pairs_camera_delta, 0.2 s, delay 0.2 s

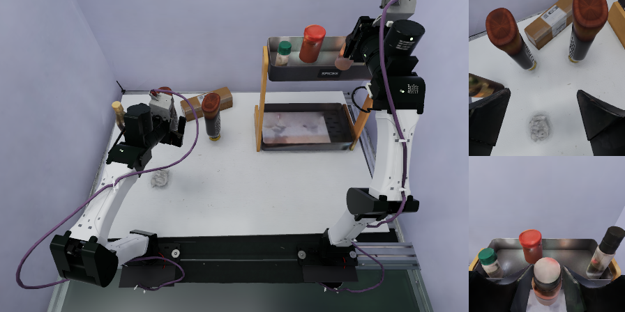R 319 -310 672, -1 -84 54, 100 0 1, 38. L -217 -102 856, 21 -56 80, 95 32 -3, 95. Camera 949, 0 -51 -86

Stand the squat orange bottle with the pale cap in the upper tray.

R: position x=-1 y=+0 z=+6 rotation rx=-1.0 ry=+0.0 rz=-0.5 grip=-38 | L: position x=+0 y=+0 z=+0 rotation rx=+0.1 ry=+0.0 rz=+0.0
